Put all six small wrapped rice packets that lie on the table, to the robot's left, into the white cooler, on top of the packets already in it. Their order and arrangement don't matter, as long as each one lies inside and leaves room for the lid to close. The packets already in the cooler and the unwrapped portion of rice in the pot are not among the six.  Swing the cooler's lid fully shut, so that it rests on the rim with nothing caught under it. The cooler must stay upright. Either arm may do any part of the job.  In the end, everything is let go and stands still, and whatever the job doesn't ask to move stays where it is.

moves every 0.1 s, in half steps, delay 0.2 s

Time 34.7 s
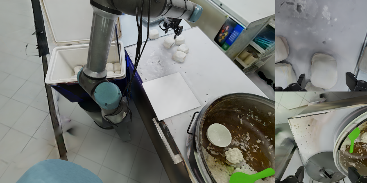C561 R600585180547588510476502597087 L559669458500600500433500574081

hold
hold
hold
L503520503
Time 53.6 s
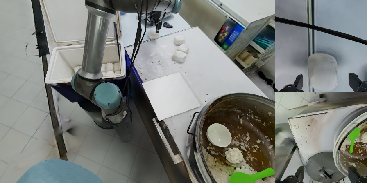C561 R600585180547588510476502597087 L532676483500600500459500591088

L501506498
hold
hold
hold
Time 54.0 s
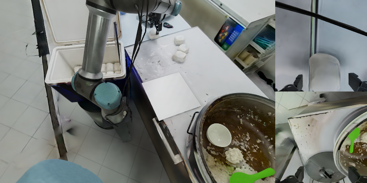C561 R600585180547588510476502597087 L532678483500600500455500590088

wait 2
L500512500
L500524500
L500534500
L500542500
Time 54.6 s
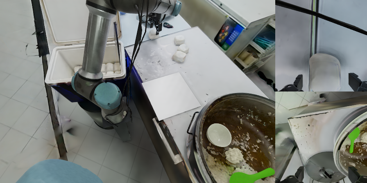C561 R600585180547588510476502597087 L532679483500600500455500589088

L500546500
L500540500
L500532500
L500524500
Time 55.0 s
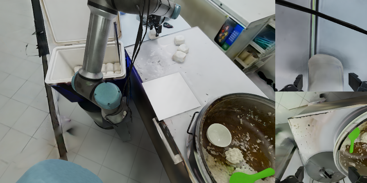C561 R600585180547588510476502597087 L532683483500600500455500589088

L500514500500502500460
L500504500500502500460
L500498500500502500460
L500494500
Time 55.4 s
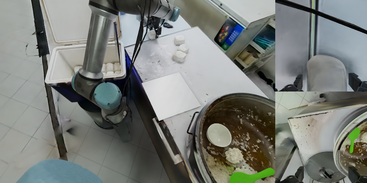C561 R600585180547588510476502597087 L532687483500600500455500589088

L500490500500500500460
L500488500500500500460
L500478500500500500460
L501466503503500499460
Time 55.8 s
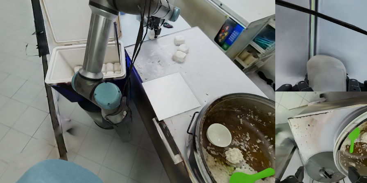C561 R600585180547588510476502597087 L532687483500600499456500590060

L501456503503500499460
L501450503
L501446503
L501444503
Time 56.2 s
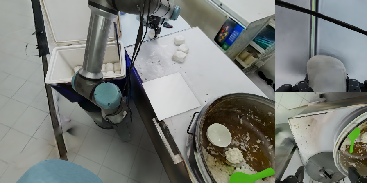C561 R600585180547588510476502597087 L532684482500600499456500590060

L501444503
L499444502
L499452502
L499464502
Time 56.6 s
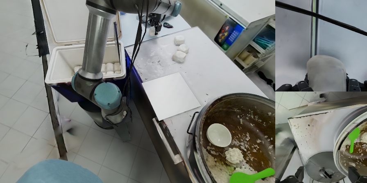C561 R600585180547588510476502597087 L532678482500600500456500590060

L499476502
L499484502
L501490503
L501492503
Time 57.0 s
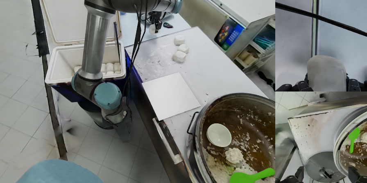C561 R600585180547588510476502597087 L532674482500600500456500590060

L501496503
hold
hold
hold
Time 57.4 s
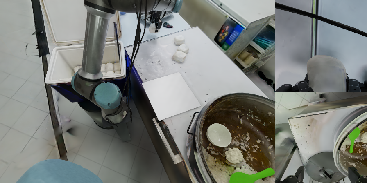C561 R600585180547588510476502597087 L532673483500600500456500590060

hold
L491496496500498500490
L468476484500490500490
L431448467500480500490
L386416441500466500490
L342390412498452499490
L302370378498438499490
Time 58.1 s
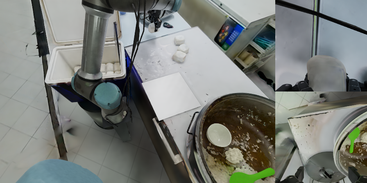C561 R600585180547588510476502597087 L529670481500600501453500588060

L338396395498450499490
L317394367498442499490
L302398337500434500490
L338422363499446502490
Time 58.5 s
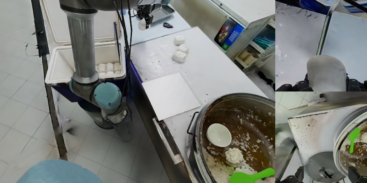C561 R600585180547588510476502597087 L509656470500600500435500576060

L320426329500438500490
L309438299499430502490
L346456334500444500490
L339466305498436499490
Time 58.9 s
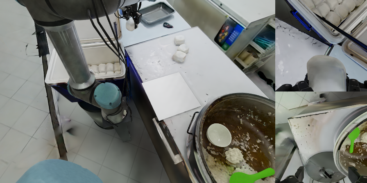C561 R600585180547588510476502597087 L488644452500600500418500558060

L340484286498432499490
L375492326498444499490
L376506309498440499490
L385522304500438500490
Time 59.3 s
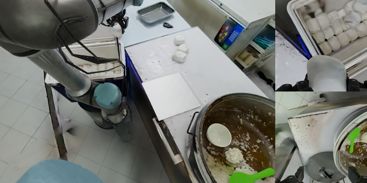C561 R600585180547588510476502597087 L468639429500600500406500534060

L389534300500438500490
L400544309500440500490
L419546336500448500490
L443540377498462499490
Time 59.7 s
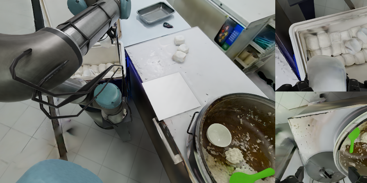C561 R600585180547588510476502597087 L453640406500600500400500509060

L464528420498474499490
L481518453498486499490
L491510475498492499490
L495506487
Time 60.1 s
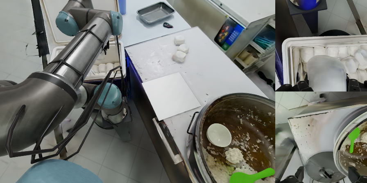C561 R600585180547588510476502597087 L445645390500600501400500491060

L499504493
L498504495
L499504497
hold
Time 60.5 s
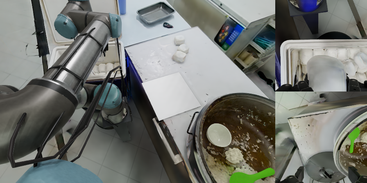C561 R600585180547588510476502597087 L444645388500600500401500489060

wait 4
L499500508
L491508522
L477518545
L459534572
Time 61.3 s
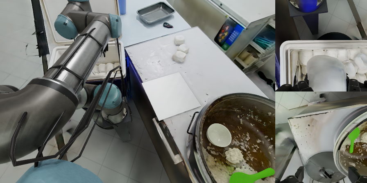C561 R600585180547588510476502597087 L444646388500600500401500489060

L436554595
L409576614
L383602624
L355630624
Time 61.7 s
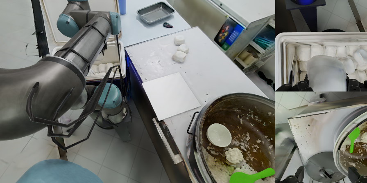C561 R600585180547588510476502597087 L440650395500600500401500489060

L332656612
L365628580
L353642562
L345656544
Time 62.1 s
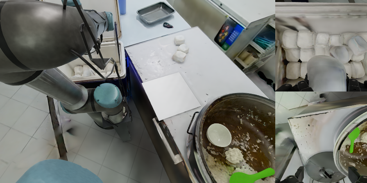C561 R600585180547588510476502597087 L424664410501600500401500489060

L332674527
L331682510
L344674493
L368652484
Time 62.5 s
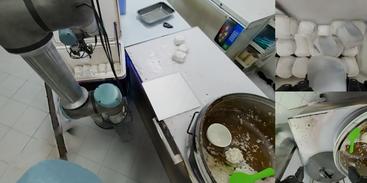C561 R600585180547588510476502597087 L406683416501600500401501489060

L402616481
L436576486
L463544491
L480522496
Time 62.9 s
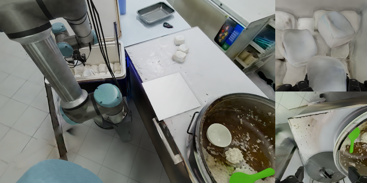C561 R600585180547588510476502597087 L390701415501600500401501489060

L490510498
L494504500
hold
hold
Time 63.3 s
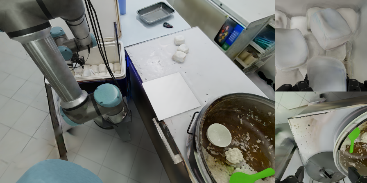C561 R600585180547588510476502597087 L387705414501600500401501489060

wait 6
L502502501
L502508501
L502512501
L500516500
L501518498
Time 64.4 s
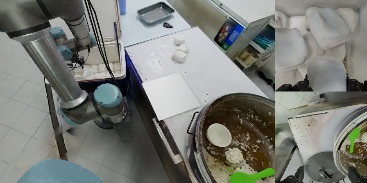C561 R600585180547588510476502597087 L386706414500600500401500489060

L501518498
L501518498
L501516498500500500528
L501514498500500500528
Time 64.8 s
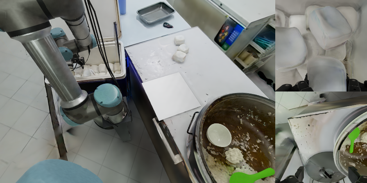C561 R600585180547588510476502597087 L386707414500600500401500489060

L501510498500500500528
L501508498500500500528
L501496498500500500528
L501486498500500500514
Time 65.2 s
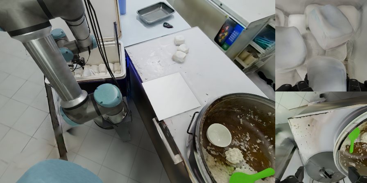C561 R600585180547588510476502597087 L386708414500600500401500489067

L501486498
L501486498
L500492500
L500494500
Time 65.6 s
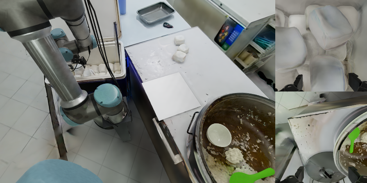C561 R600585180547588510476502597087 L386707414500600500401500489088

hold
hold
hold
hold
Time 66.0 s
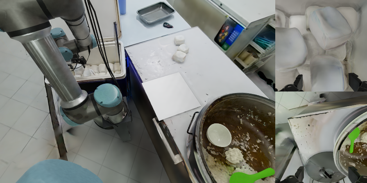C561 R600585180547588510476502597087 L386707414500600500401500489088

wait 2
L506494500
L521472502
L546440504
L575404501
L604370496
L631344483
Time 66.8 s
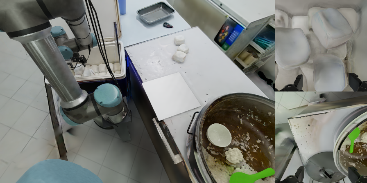C561 R600585180547588510476502597087 L389703415500600500401500489088

L649330465
L661326442
L661332420
L656348401
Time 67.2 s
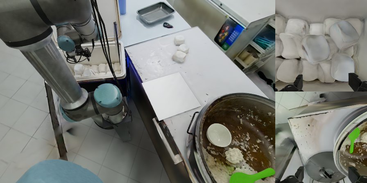C561 R600585180547588510476502597087 L403685414500600500401500489088

L642368388
L625392383
L603416389
L578440402
